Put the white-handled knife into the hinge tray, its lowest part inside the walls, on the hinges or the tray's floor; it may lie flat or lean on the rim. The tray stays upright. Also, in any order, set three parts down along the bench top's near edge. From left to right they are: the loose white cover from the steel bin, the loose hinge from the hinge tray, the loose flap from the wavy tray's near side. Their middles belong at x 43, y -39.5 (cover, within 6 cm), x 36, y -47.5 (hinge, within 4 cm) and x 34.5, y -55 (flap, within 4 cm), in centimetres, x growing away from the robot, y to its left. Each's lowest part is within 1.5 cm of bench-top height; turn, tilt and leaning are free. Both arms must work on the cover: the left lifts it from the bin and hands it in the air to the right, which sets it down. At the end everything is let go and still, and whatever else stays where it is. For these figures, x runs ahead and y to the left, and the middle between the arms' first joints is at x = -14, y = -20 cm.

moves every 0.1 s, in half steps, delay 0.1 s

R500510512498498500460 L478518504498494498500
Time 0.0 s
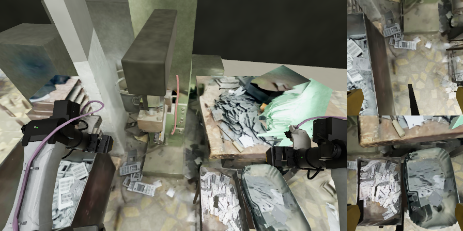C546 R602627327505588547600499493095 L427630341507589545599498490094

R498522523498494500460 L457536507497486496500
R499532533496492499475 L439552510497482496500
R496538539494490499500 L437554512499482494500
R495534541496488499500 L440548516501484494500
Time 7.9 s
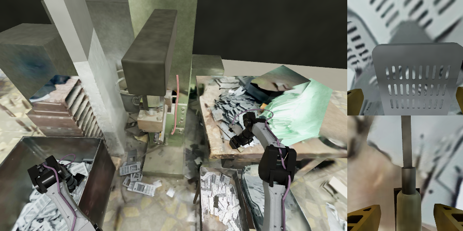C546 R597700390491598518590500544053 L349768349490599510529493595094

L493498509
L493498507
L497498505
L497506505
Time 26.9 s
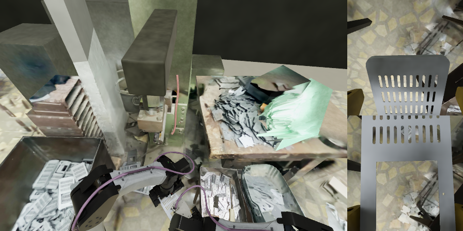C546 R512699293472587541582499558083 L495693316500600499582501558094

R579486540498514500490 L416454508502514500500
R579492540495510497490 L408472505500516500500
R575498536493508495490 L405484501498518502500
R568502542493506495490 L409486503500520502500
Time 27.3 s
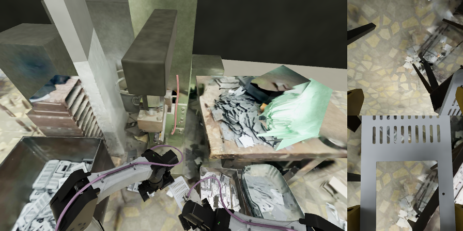C546 R521696302475585545587500549083 L485687318501600500583499556094

R562502545493506497490 L413482502502522500500
R553502550491504497490 L414482504502524500500
R543502554492504499490 L412482504502524500500
R534500557492502501490 L413486502500524500500
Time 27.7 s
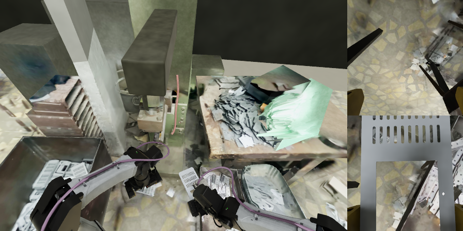C546 R534695314482586547592498540083 L469684320501600500586500551094

R524496563494502501490 L413486500500524500500
R517494568494502503490 L415486500502524500500
R516492570497502505490 L415486500502526500500
R516492572497502505490 L415486500502526500500
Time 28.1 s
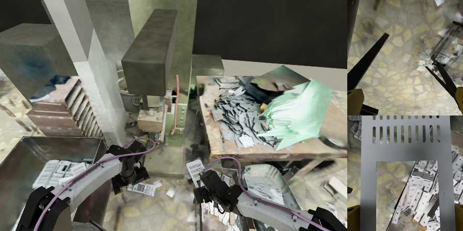C546 R541694325487587547594497533083 L456682321501600499589500546094

R516492574497504507490 L417486499502526500500
R514492577497504507490 L444492495502522500500
R516492576497504507490 L470496493502520500500
R516492574497504507490 L492500491502516500500
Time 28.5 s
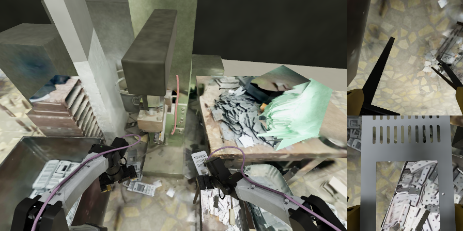C546 R547693338490587548597496526083 L444680322501600499592499540094

R518494574497504507490 L495500495502510500500
R518496572497504507490 L497500494502506500500
R520498572495506505490 L497500496
R521500569495506505490
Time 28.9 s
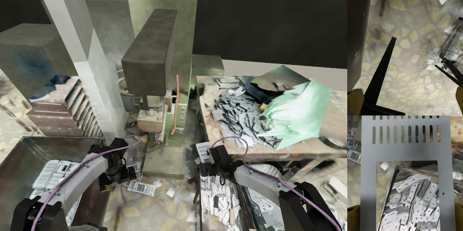C546 R552692352493587550598497519083 L444680322501600499593499536094

R521500569493506505490
R523500569493506505490
R523502569493508505490
R525504567493508505490
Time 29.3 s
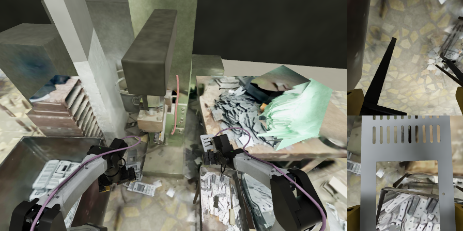C546 R557690365497586550599496512083 L444680321501600499594499534094

R525506565493508505490
R525510567493508505490
R525512567493508505490
R513514542493504505490
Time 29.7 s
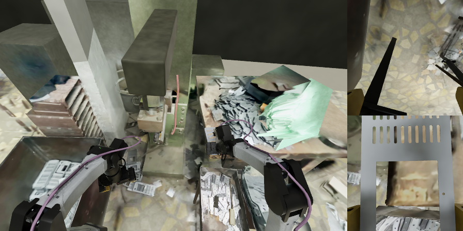C546 R563690378501586551600496505083 L444680321501600499594499534094

R509524533491504506490
R506530527491504506490
R507534533493504505490
R508530523493504505490
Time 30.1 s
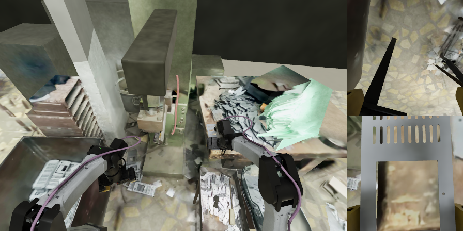C546 R566691386502586550600496502083 L444680321501600500594499534094

R506530513493504505490
R500528510495502507490
R498528511497502507490
R498528511497504507490
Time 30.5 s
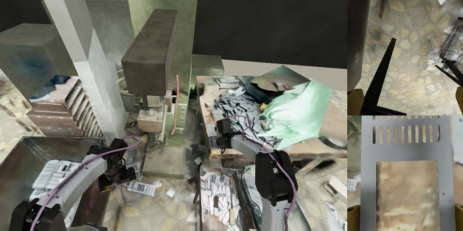C546 R567695388504587548600496500083 L444680322501600500594499534094

R498526514499504506490
R499522516501504506490
R499520518501504506490
R499518518501504506490
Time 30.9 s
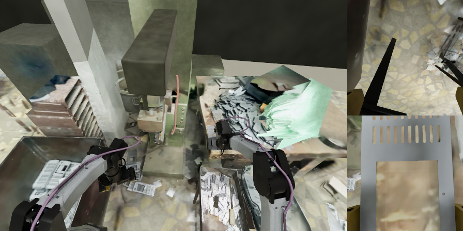C546 R567698388504588547600496499083 L444680322501600500594499534094

R501512516501502506490
R500510512501502506490
R500506510501502506490
R497506509501502506490
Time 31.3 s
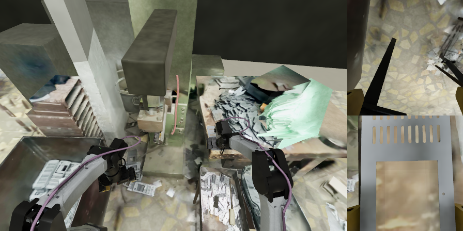C546 R568700390504588547600496499083 L444680322501600500594499534094

R495506509
R495506509
R497506507
R496506503
R496504501
